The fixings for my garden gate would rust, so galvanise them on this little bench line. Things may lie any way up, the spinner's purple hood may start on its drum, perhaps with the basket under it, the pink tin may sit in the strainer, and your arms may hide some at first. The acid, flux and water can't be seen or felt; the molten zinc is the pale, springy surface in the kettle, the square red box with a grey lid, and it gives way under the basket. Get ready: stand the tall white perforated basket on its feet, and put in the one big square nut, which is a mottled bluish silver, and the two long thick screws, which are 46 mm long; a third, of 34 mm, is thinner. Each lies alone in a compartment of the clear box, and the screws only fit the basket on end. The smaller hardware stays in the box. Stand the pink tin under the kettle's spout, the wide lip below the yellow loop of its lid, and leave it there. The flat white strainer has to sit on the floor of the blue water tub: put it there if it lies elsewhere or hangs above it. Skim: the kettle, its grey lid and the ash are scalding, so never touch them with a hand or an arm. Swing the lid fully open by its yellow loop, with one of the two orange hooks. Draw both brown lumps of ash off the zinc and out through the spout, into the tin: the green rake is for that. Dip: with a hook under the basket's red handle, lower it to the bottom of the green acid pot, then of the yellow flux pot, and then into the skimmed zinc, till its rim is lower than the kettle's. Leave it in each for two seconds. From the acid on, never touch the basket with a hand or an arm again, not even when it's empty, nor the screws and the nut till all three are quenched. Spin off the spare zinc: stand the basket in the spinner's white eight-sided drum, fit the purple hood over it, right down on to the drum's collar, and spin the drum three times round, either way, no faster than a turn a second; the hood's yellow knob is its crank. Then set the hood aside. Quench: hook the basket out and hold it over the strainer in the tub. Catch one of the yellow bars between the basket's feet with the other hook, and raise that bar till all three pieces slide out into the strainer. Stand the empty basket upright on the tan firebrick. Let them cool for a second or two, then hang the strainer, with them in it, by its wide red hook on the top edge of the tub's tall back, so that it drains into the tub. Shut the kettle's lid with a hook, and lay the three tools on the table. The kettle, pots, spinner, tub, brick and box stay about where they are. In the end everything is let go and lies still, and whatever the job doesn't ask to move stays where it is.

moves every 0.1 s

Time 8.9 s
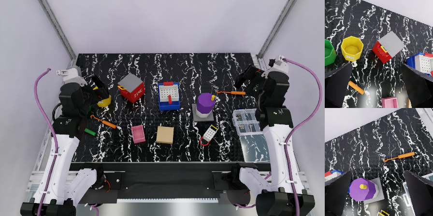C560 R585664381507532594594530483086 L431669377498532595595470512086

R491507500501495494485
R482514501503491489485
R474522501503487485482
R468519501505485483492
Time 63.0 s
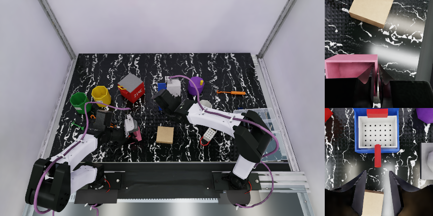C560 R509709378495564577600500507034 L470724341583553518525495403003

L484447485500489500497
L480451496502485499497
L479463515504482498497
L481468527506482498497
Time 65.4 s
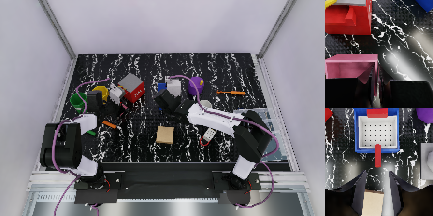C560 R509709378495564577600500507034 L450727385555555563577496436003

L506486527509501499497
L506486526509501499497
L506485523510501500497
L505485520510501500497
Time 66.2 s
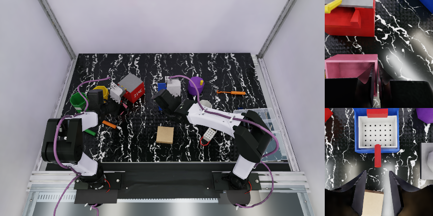C560 R509709378495564577600500507034 L450728387554556563578496437003

L504484516509502500497
L504484516509502500497
L505484516509502500497
L504485516509502499497
L504487513508501499497
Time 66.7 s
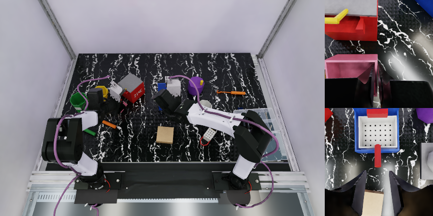C560 R509709378495564577600500507034 L450726390554553565578498437003

L503491508505501500497
L503495503503501500497
L502498500
hold
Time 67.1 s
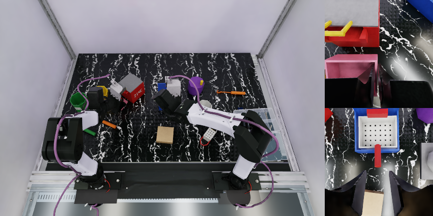C560 R509709378495564577600500507034 L451724392555550567577501436003

hold
L500501498
L500501498
L500501498
L500501498
L500501498
L500501498
L500501498
L500501498
L500501498
L500501498
hold
L500501498
L499499483495501501497
L498497469491501502497
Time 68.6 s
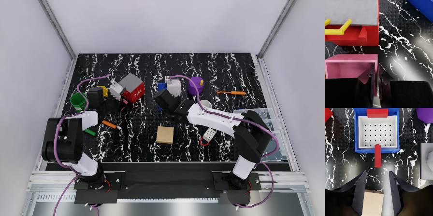C560 R509709378495564577600500507034 L451724391555552566577500436003

L497495456487501502497
L497499461488501502497
L496497454486501504497
L495492448484501505497
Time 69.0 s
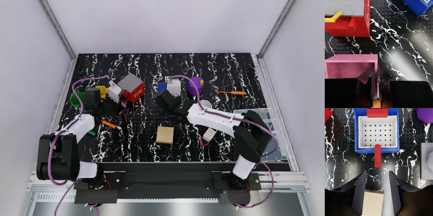C560 R509709378495564577600500507034 L451718381555556562576497436003

L493481444486502509497
L491471447489502512497
L490480466491503514497
L488495479490503516497
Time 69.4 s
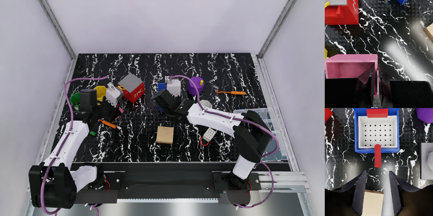C560 R509709378495564577600500507034 L450707369553562558574499433003

L489517501490502515497
L491528519493502514497
L492525524497502511497
L493524531501501509497
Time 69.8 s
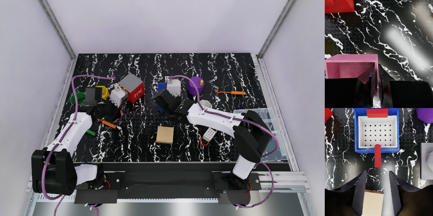C560 R509709378495564577600500507034 L449715369547574548572499430003

L495520538504501507497
L497519539505501505497
L498521536504500505497
L498519531504500504497
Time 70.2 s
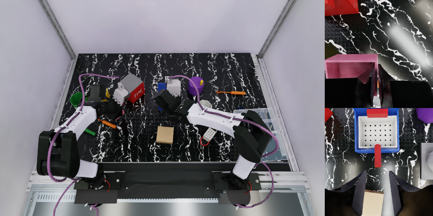C560 R509709378495564577600500507034 L449723376545576546571501429003

L498516529504500504497
L497512524503500503497
L497510518502500503497
L498507513502499503497
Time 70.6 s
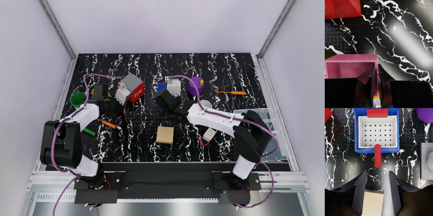C560 R509709378495564577600500507034 L449728379545577545570501429003

L498508510501499503497
L498510507
L498512505499499502497
L498513503498499502497
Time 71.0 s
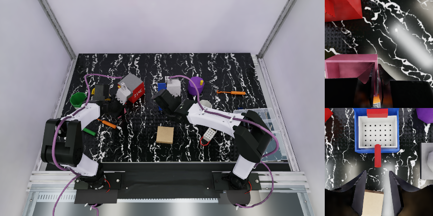C560 R509709378495564577600500507034 L449729381545577546570502429003

L498513502497499502497
L498510502498499502497
L498506502
L498504503
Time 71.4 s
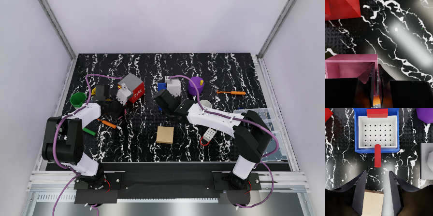C560 R509709378495564577600500507034 L450730380545578544570501428003

L498504503
L497504503
L497504503
L497504503
L497504503
L498503503
L499501503
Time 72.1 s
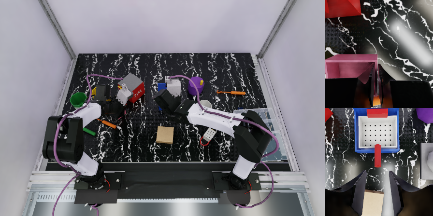C560 R509709378495564577600500507034 L449732380543579544570501429003

L500499503
L500498503
L501498502
L501498502
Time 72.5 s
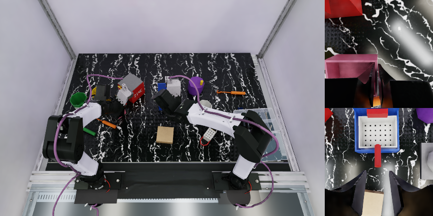C560 R509709378495564577600500507034 L449732381543579544570502429003

L501498501
hold
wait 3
L500504499
L500507499
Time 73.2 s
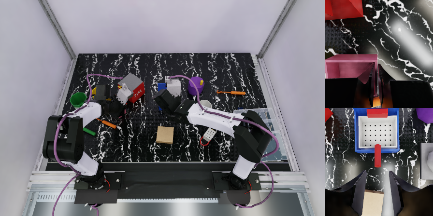C560 R509709378495564577600500507034 L449731381543578545570502429003

L500510499
L500512497
L500513496
L499515494
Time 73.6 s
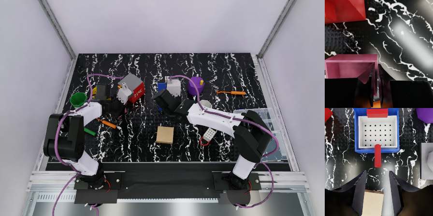C560 R509709378495564577600500507034 L449732383543578546570503429003

L499515492
L499514490497500500497
L499511489497500500497
L499509489497500500540
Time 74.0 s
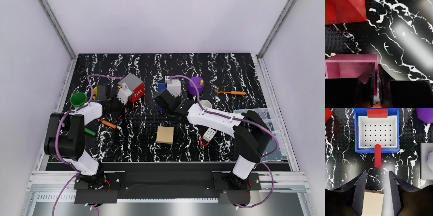C560 R509709378495564577600500507034 L449733384543577547570503429005

L499510489496500500540
L499510489496500500536
L499510489496500500500
L499510489496500500500
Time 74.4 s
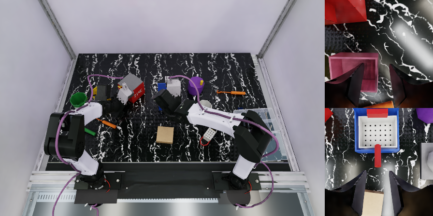C560 R509709378495564577600500507034 L449733384543577547570503429043

L499510489496500500500
L499508490497500500500
L499505494
L500502497
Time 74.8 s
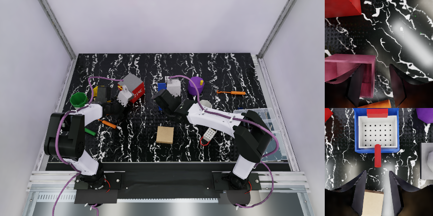C560 R509709378495564577600500507034 L449735381543579545570502429043

hold
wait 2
L500492499503501495500
L500485499507502491500
L500480499510503488500
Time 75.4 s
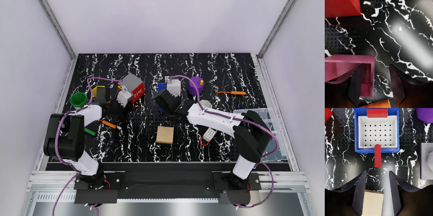C560 R509709378495564577600500507034 L449735381544577545570501429043

L500475499512504487500
L501472505515505488489
L502472508517505488489
L502475509517506489482
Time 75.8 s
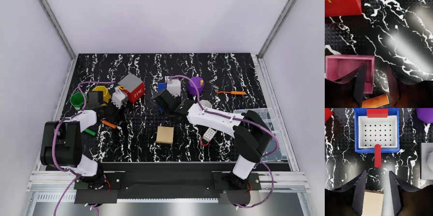C560 R509709378495564577600500507034 L448732379553568551570498429032

L501476508517506489489
L499477509518505490491
L498477509518504491500
L498482508515504493495
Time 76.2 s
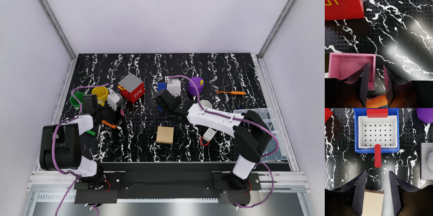C560 R509709378495564577600500507034 L446730378559559555570497429022

L500486507512504495495
L500490505509503497500
L501494503507503498500
L500497502505502498500
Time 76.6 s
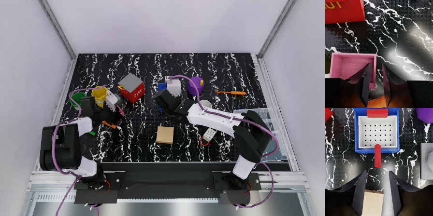C560 R509709378495564577600500507034 L446730379561554558569498428018

L499498502504502498500
L499497502504502498500
L500497502503502499500
L500497502
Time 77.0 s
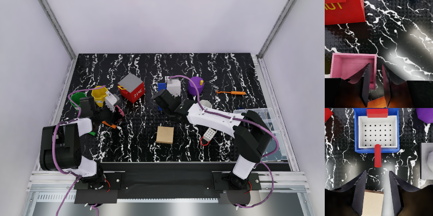C560 R509709378495564577600500507034 L446729379562552559569499428018

L501497502
L500497502
L500497502
L500497502
L500497502
L501497502
L500497502
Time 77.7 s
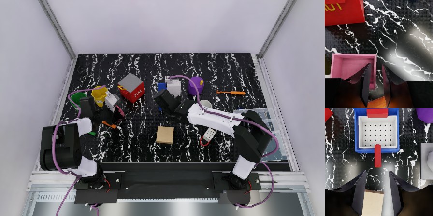C560 R509709378495564577600500507034 L446729379563551558568499427018

L500498502
L500498502
L500498502
L500498502
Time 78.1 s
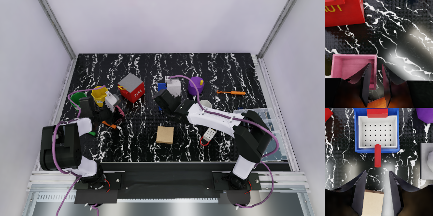C560 R509709378495564577600500507034 L446729379563551558568499427018

L500499501
hold
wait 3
L500499501500499500482
L500499501500499500482
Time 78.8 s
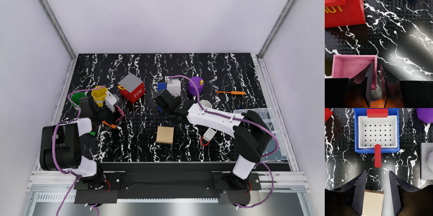C560 R509709378495564577600500507034 L446729379563550559568500427007

L500499501500499500489
hold
hold
hold
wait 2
